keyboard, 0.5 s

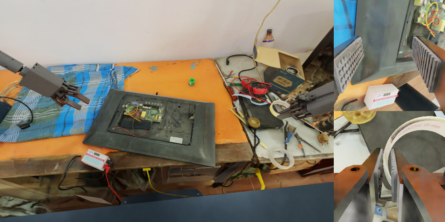R 493 543 393, -38 91 18, 41 -1 91, 7. L -344 505 419, 59 81 0, 80 -59 5, 51. Base. Head -6 53. Camera 634, 1 80 60, 100 -1 0

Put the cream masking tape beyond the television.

R> a74 r57 w40 k1 e3 j2 x4 L> z3 B 0 0 -0.1
